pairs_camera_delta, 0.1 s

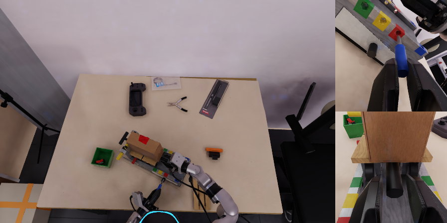R -14 227 1005, -83 -20 52, 46 -78 43, 26. L -42 361 969, 58 -64 50, 58 -11 -81, 12. Camera 1099, -1 -48 -88

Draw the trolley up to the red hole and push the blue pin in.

R: position x=-1 y=+1 z=-1 rotation rx=+0.0 ry=-0.5 rz=+0.1 grip=-7 | L: position x=+0 y=+0 z=+0 rotation rx=+0.0 ry=-0.1 rz=+0.0 grip=-12
